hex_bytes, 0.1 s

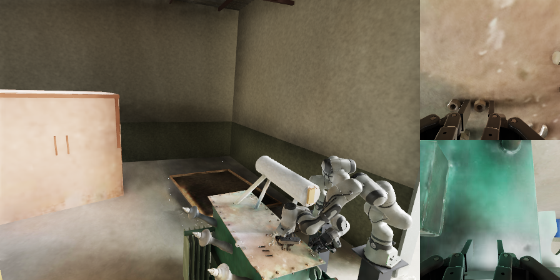R 713 1158 1350, -86 35 -38, 41 0 -91, 35. L 498 1082 1280, 2 99 14, -99 0 10, 29. Camera 1097, 0 26 97, 100 0 0

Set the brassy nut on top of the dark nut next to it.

8008008008008008009898008008007EF8027FFFFF
